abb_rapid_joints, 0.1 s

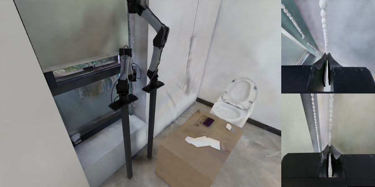R joints 10 79 116 -26 51 -9, 332 -245 1592, 75 -65 11, -66 -75 2, 3. L joints -48 137 55 60 9 4, 323 -235 957, 48 -79 -38, -85 -52 1, 3. Camera -634 633 1572, 60 -61 -52, -71 -70 0
T_ROB_R: MoveAbsJ [9.9,79.4,115.8,-26.2,50.5,-9.3], vmax, fine, tool0;
T_ROB_R: g_MoveTo 2.8;
T_ROB_L: MoveAbsJ [-48.2,137.5,54.6,60.1,9.4,3.6], vmax, fine, tool0;
T_ROB_L: g_MoveTo 2.5;

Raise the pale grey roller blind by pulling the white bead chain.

T_ROB_R: MoveAbsJ [9.5,79.4,116.2,-25.7,49.1,-8.9], vmax, fine, tool0;
T_ROB_R: g_MoveTo 0.0;
T_ROB_L: MoveAbsJ [-48.2,137.5,54.6,60.6,9.5,3.5], vmax, fine, tool0;
T_ROB_L: g_MoveTo 0.0;
